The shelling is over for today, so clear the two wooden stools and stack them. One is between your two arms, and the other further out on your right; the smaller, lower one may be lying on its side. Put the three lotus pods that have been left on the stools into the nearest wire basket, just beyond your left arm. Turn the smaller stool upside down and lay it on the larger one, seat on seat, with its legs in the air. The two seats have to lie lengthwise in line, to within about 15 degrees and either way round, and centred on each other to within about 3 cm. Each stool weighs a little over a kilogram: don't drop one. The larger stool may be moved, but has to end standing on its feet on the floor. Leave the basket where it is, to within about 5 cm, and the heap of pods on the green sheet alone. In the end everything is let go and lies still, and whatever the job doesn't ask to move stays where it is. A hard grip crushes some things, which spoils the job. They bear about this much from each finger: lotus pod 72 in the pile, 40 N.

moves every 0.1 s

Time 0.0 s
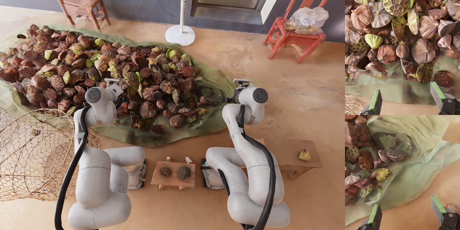C563 R601723388502588548600497501088e585679238 L421724386499588547600501501088e437680237

R507501497500504499500 L509504499500501499500
R515501494500507497500 L519507498500503498500
R531503487501515494500 L539514495499506496500
R541503482501521492500 L551518493499508495500
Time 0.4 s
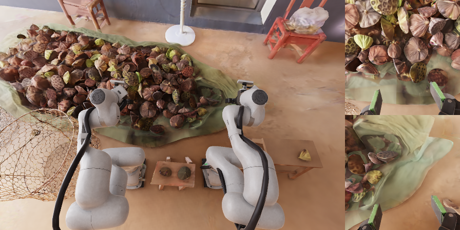C563 R610724385513587547599493485088e578680238 L431728385505589546600497494088e434681236

R551504476499525490500 L561522490498509495500
R553504475498527490500 L562521488498509494500
R554503474495527491500 L563519483496509495500
R553502474494527492500 L562518480495510495500
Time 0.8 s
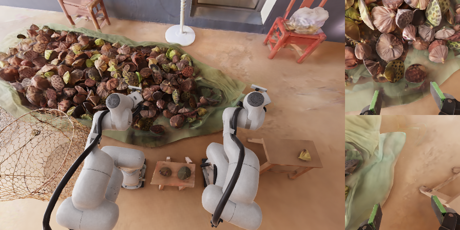C563 R632725374541585533584479450088e560681243 L457736379518590539597489480088e424683235

R554500474491527495500 L561516475494510497500
R554499473490527496500 L559516472493510497500
R553498472489526499500 L557513467491510499500
R552497472489525501500 L556512465491510501500
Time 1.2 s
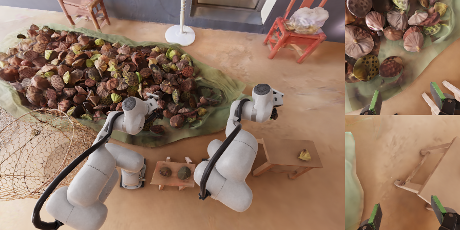C563 R655726362550586502558468425088e553669262 L481742366525593526593484467088e414680240

R552496470490524504500 L553508461491509503500
R552495470491523505500 L552507458491509503500
R550496469493521508500 L547505453492509504500
R550496469494520510500 L545505451493508506500e501487514
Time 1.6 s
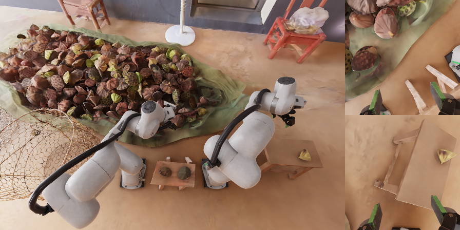C563 R676725348538589477535463414088e563657282 L501746347522597511588484456088e410674247

R551497470496519513500 L540505446494507507500e504490510
R551499471497517514500 L537504445494507508500
R549501471500515516500 L532504442496507508500
R548501469502515516500 L530504440497506508500
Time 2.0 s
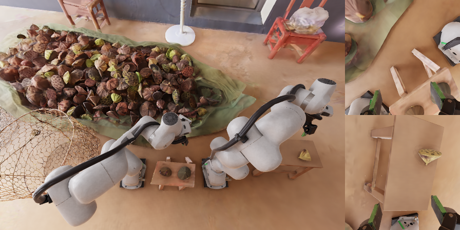C563 R697726335512594468519466408088e584652296 L516748323512599502585491447088e411671251

R546499466506513514500 L525502438499505508500
R544497464509512512500 L521500438499505507500
R535496458514510506500 L518498436500504506500
R530495454517509500500 L515498436501504505500
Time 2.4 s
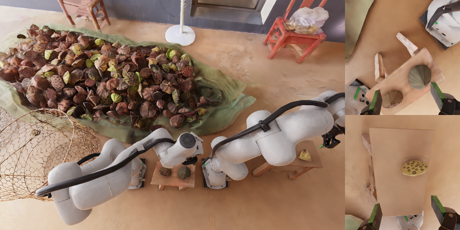C563 R714726318495598482506482402088e600653301 L524748297502600502581499441088e411670253

R518504463515506496500 L511504445502503504500
R509511474511504496500 L508511454501502503500
R503520490506502497500 L503519474
R503520493503501497500 L502521485
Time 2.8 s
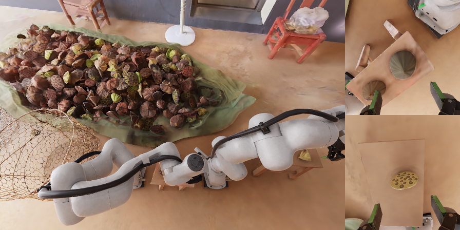C563 R718730308499600496500496400088e599652298 L526752281499600503579503439088e411670253

R501516496 L501518496
R500513499 L501515498
R500506500 L501507499
L501503499
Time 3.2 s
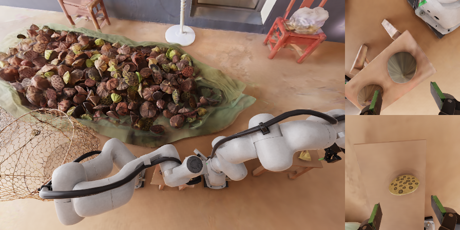C563 R718735307500600497500497400088e599652297 L526757280499600503579503439088e411670253

hold
hold
R500506499501497500500 L500506500500503500500
R499511499501494501500 L500512501500506500500
R499524498501492501500 L500524503500508500500
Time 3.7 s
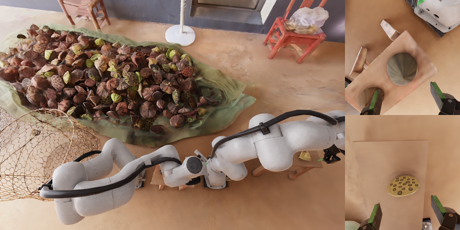C563 R718738307499600497506497400088e599652297 L526760280499600504575503434088e412669253

R500531499500492500500 L501531503499508500500
R500534499500495500500 L501533502499505500500
R500531499501497500500 L501530502
R501524500 L501524502
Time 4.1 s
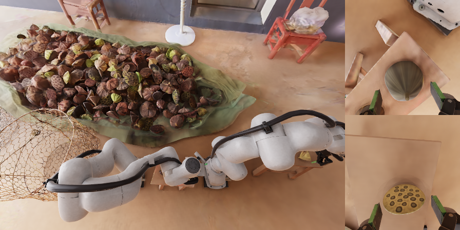C563 R717750306499600497513498401088e601653298 L526773281499600503571503430088e417666256

R501521500 L501521501
R500514501 L501514500
R500509501 L501510500
R500504500500500500460 L501505500500501500460
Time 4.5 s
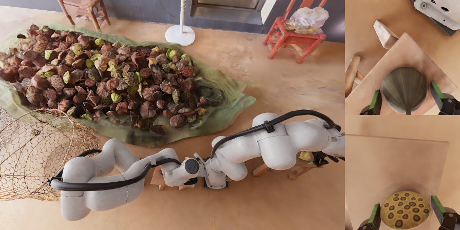C563 R717756306499600498513498401087e603653298 L526778281499600503571503430086e419665257

R500503500500500500460 L500503501500501500460
R501502500500500500460 L500501501500500500460
R501502500500500500460 L500502500500500499460
R501502500500500500460 L498501500500500500460
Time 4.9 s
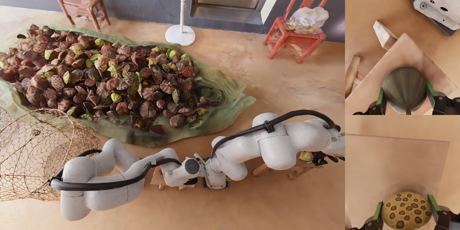C563 R717756306499600498513498401078e603653299 L527778281499600503571503429072e419665257

R501502500500500500460 L499501500500500500460
R501496500 L499495500500500500460
R501490501 L499489500
R500477501 L499476500
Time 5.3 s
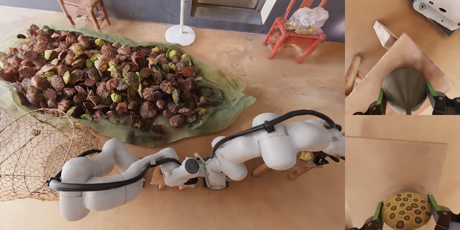C563 R718755306500600498513498401078e603653299 L527776281499600503571503429072e418665257

R498467501 L499468500
R498468500 L499470500
R498476500 L499477500
R499491500 L498490500
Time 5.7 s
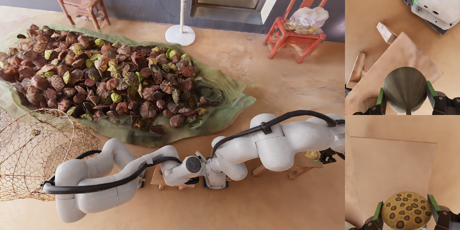C563 R718743307500600498513498401078e600653297 L527765281499600503571503429072e414667255

R499496500 L499496501
R498499499
hold
hold
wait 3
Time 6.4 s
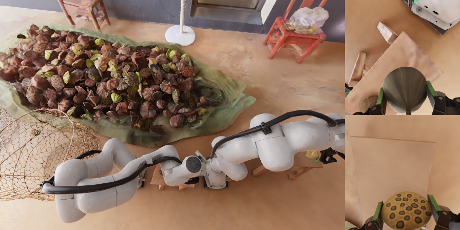C563 R718742306499600498513498401078e600653297 L527764281499600503571503429072e413667255

hold
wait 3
R500495501 L498493502
R499489502 L496485503501499501490
R493484510495500502490 L480474518506494505490
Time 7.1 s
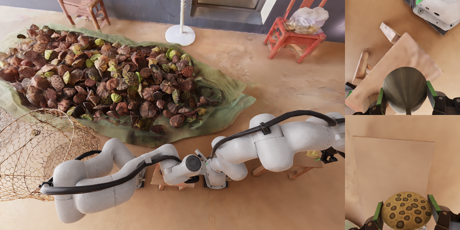C563 R717740307499600497513497401078e599652297 L525760283498600505572505431072e412669254

R487483517492499503490 L467468532511489508490
R476493534485497505490 L453471547515484511490
R467501541481496506490 L447478551516481512490
R460511544478496504490 L442484552516478513490
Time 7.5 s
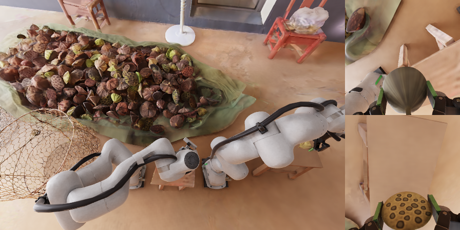C563 R705738321493596474519476405078e598652300 L505750303478595523584530455072e408677245

R461515542479496502490 L441485550516477513490
R458518535480495500490 L439484547515475514490
R456518536481494499490 L439484545514473514490
R453518533483493496490 L438481543512470514490
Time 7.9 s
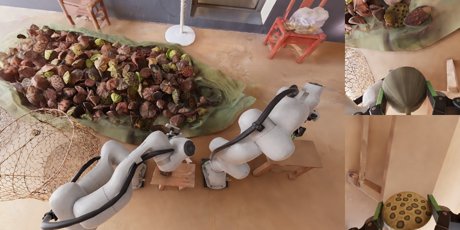C563 R687745337497585447526450418078e596652305 L479743323449581528585553499072e415683237

R453519530484492494490 L437479540512469513490
R451519526487490491490 L437476535510467513490
R448518525488489490490 L437475531509466513490
R446518520491487489490 L438471526506465511490
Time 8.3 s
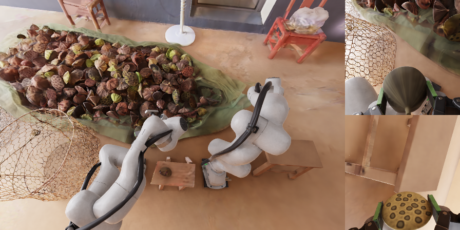C563 R666752349517572433530431434078e590652306 L452734337426566508562564546072e435683235

R447519518493486489490 L439467523504465510490
R446521515496485488490 L438462518502465508490
R445521512498484488490 L438460516502465506490
R444522508500482488490 L438458511502466503490e547476547
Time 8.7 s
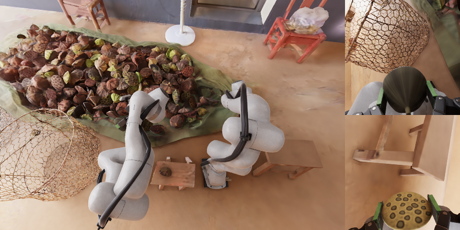C563 R643761355544563436531422445078e582652303 L424719344425559470523566572072e457674248

R444522506501480489490 L438457508502467502490e536474554
R444523502503479490490 L437458502502469500490
R443523501504478491490 L436461500503470499490
R442523497505477494490 L433465495504470497490
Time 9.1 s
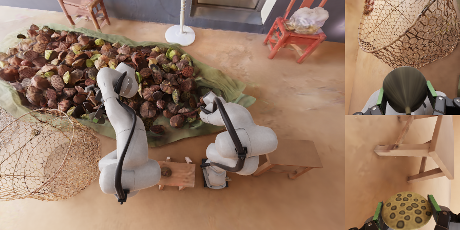C563 R619770357571557458536420453078e574653294 L397703343446561442487562577072e465664270

R441522495506477495490 L433468493505471496490
R442520492506476498490 L431478489507472495490
R441520491505475500490 L429485487508474494490
R441517490503475503490 L429501484509476492490
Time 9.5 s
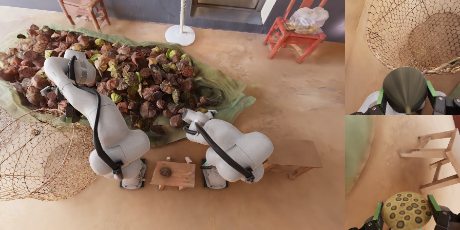C563 R594778354582557492550422463078e572655281 L367695337477571433460556573072e454655289

R440515488501475504490 L429511486511477492490
R440512486498476507490 L434530487514479491490
R440510484496476508490 L439540489516481491490
R441508481493476510490 L448552490517484492490
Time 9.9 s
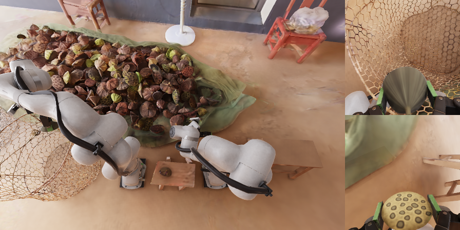C563 R569783349574565519567427487078e579657271 L339708330505584447445547569072e434652300

R441508479492476511490 L454558491518486492490
R442508478489477513490 L464566493518489493490
R443509478487478514490 L469571493517490494490
R446511481484479515490 L478575495515492496490
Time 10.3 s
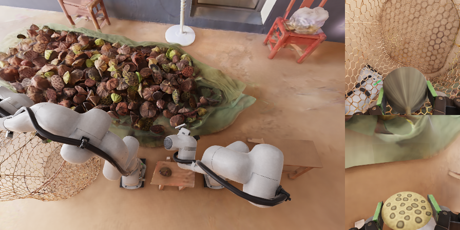C563 R544786340551580530578442523078e588658268 L324736326521593471437536569072e421653303

R448511483483480516490 L483576497513493497490
R452515487482483518490 L488576497511495498490
R453519488482484519490 L489577498509496498490
R456529492482485519490 L492579499507497499490
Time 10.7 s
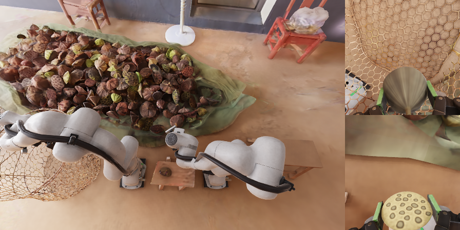C563 R524792335522596518578472555078e589655277 L319768324526596486433528569072e409656306

R457536494481486519490 L493579500506498499490
R468542497485491515490 L496577501505498499490
R477543500489495511490 L496574501504498499490
R486535499495497506490 L497563501
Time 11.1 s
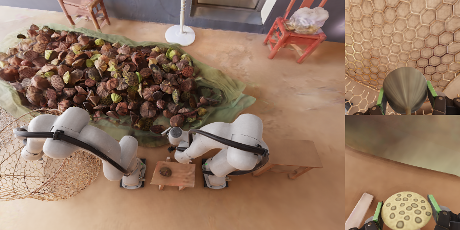C563 R513808333502600501574498568078e574653299 L318800323528596492431525568072e394663310

R492529502497498503490 L498553502
R497520503 L498536502
R497515501 L499527502
R498507501500501501514 L499513501501500500516e494506507
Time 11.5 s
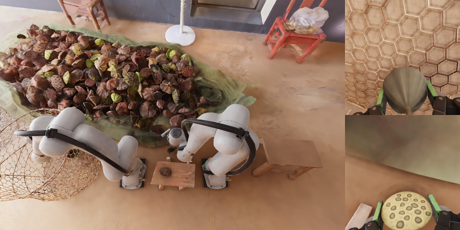C563 R511816334500600500573500569078e566655311 L318814324527596493431525568072e386669313

R498503501500501501510 L499504501501500500516e499502506
R499500501500500500510 L499499502501500500516
R499500501500500500506 L500500502500500500510
hold
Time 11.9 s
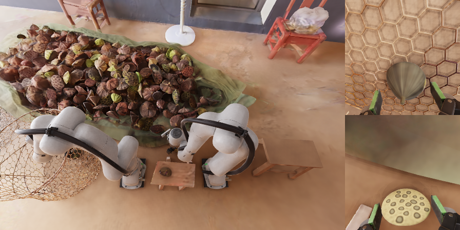C563 R511817334500600500573500568088e565655312 L318815324527596493431524568088e386669315

hold
hold
hold
R500497500 L500485500
R500494500 L500470500
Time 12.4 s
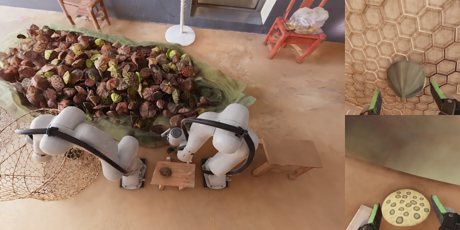C563 R511816334500600500573501568088e566655311 L317812324527596493431524568088e388668314

R501485499 L501444499
R502478499 L504432498500501501500
R504466497497499502500 L506426498499503501500
R505459496494498504500 L508426499499503501500
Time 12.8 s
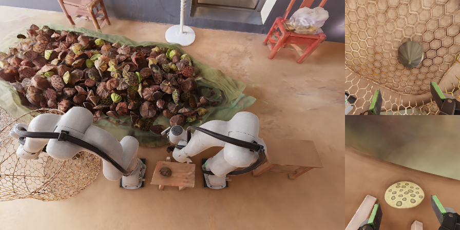C563 R511806334498600497573503569088e575653299 L319784324526596493433523570088e403658308

R506459494487496509464 L510428499498504502500
R507464494482495511464 L511427499498505502500
R507473494478494514466 L516427499497506503500
R506476494478494514476 L517428499497507503500
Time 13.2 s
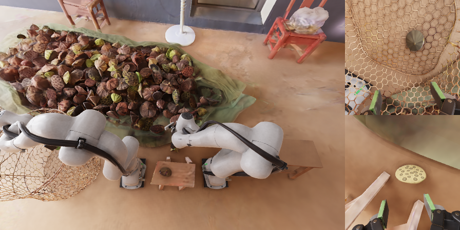C563 R514792331483594471565532569062e590652290 L324753324521597489438522575088e421653301

R504479492478494515486 L523431500497510504500
R505482493478494515495 L527432500497512504500
R504485495478494515500 L534434501496514504500
R504487495478494514500 L538436501496516504500
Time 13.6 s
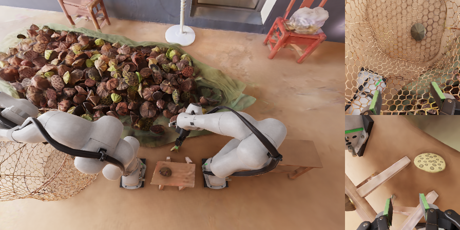C563 R516785328470578445551562560052e591652296 L334728325514597482449522583088e436652294

R503488494479494514500 L545443503495518503500e540506473
R503488493479494514500 L550448504495520503500e538509471
R503490492479495514500 L557456506495523502500
R503491492478494514500 L561462507494525501500
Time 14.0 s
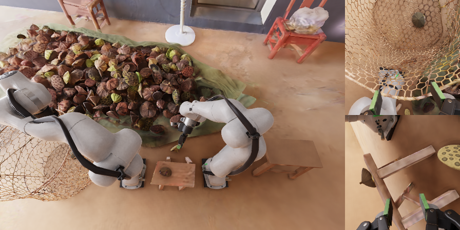C563 R518780324462546420529588537052e579654314 L358704328502596473480527594088e454656282

R502493491478494514500 L567474509493528499500
R502494492479494514500 L568482512492530499500
R500496490482495513500 L568495512492532498500
R500497489483496511500 L569502512492533498500
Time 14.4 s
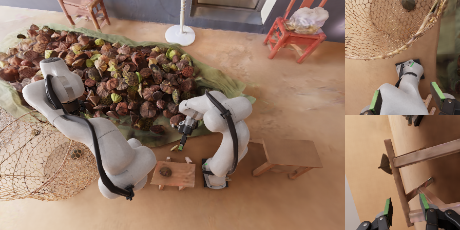C563 R519777319464513408509599511052e565662332 L387697333490593464525537589088e464663269

R497499487487497508500 L566513510491533498500
R497502487490497507500 L563518507491534498500
R496502489495499504500 L559523503491534499500
R496501492498500502500 L556524500492533499500
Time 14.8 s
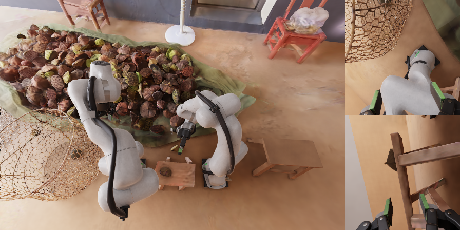C563 R518778314466499406501600499052e559668340 L414705336473588462566546559088e464671255

R498500497 L552526496492534499500
R499499498 L549527494492534499500
L546526490493534499500
L545525488494534498500
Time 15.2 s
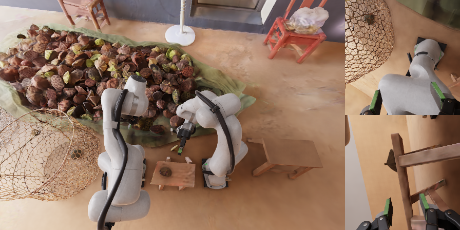C563 R518778314466499406501600499052e559668340 L435715333457585470587548513088e454679241

L542524486494534498500
L541524485494534498500
L540522484494534497500
L540520482493534496500
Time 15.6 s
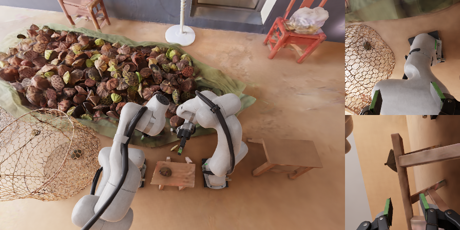C563 R518778314466499406501600499052e559668340 L452724326449585486582543463088e438685233

L539519479493534496500
L540519478493534497500
L541519474493534496500
L543518472493534495500
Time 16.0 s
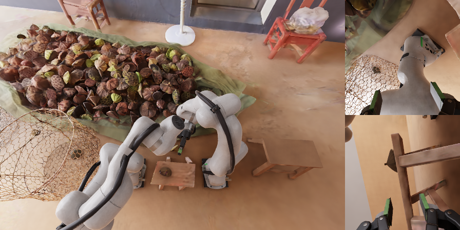C563 R518778314466499406501600499052e559668340 L470732316452587502554532422088e421686234

L545518468492533495500
L546518465492533495500
L547519458491533494500
L546520454491533493500
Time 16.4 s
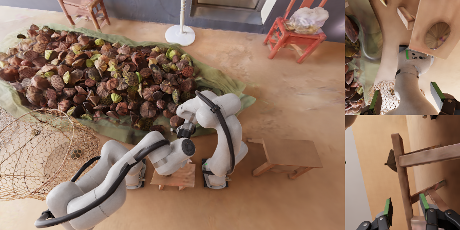C563 R518778314466499406501600499052e559668340 L489739299464592512510517402088e409683240

L541527451490531494500
L537532451490529494500
L523533467493519496500
L511529483496510497500
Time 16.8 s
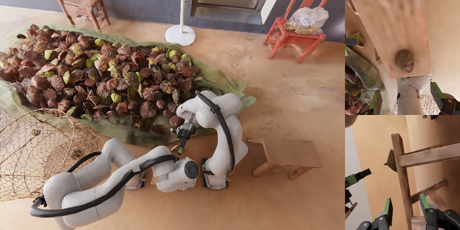C563 R518778314466499406501600499052e559668340 L501751282475596512476506403088e403680246

L502522496498504499500
L500516499
L499507500
L500502500
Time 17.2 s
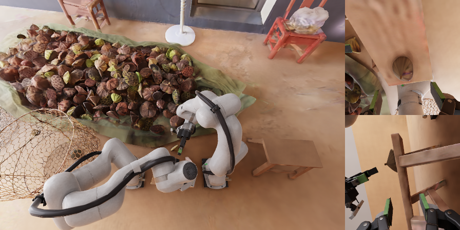C563 R518778314466499406501600499052e559668340 L501756281476596511474505404088e402680246

hold
hold
L500506501501497500500
L500511502501494499500
L497523503501492499500
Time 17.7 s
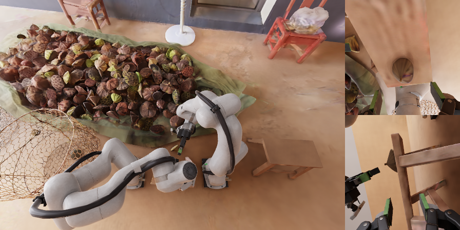C563 R518778314466499406501600499052e559668340 L501758281475596511478505403088e402680246

L495530504501492499500
L494532504501495500500
L494529503500497500500
L495523502
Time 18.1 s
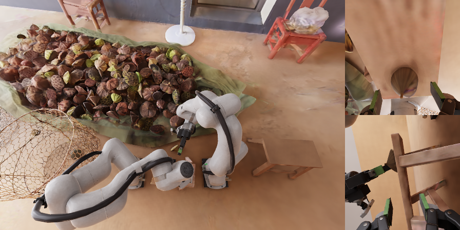C563 R518778314466499406501600499052e559668340 L498771283475596509487506401088e403681244

L496521502
L497514501
L498510501
L499505501501500499460
